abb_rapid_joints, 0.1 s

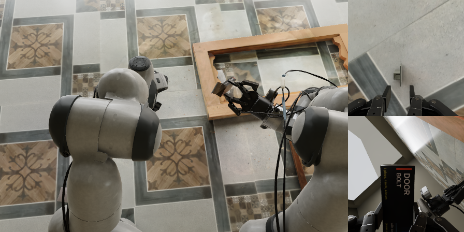R joints -11 25 -4 -138 106 90 -32, 544 -118 201, 51 86 3, -57 36 -74, 49. L joints -15 24 9 -133 -7 157 21, 515 195 29, 1 1 -100, -38 -92 -1, 34. Camera -2 57 1192, 39 1 -92, 6 -100 1
T_ROB_R: MoveAbsJ [-11.0,25.3,-4.3,-138.5,105.8,90.5,-32.4], vmax, fine, tool0;
T_ROB_R: g_MoveTo 49.2;
T_ROB_L: MoveAbsJ [-15.2,24.3,9.0,-133.2,-7.0,157.0,21.3], vmax, fine, tool0;
T_ROB_L: g_MoveTo 33.6;

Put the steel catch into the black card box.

T_ROB_L: MoveAbsJ [-13.7,26.0,7.5,-131.6,-8.0,157.0,22.6], vmax, fine, tool0;
T_ROB_L: g_MoveTo 33.7;
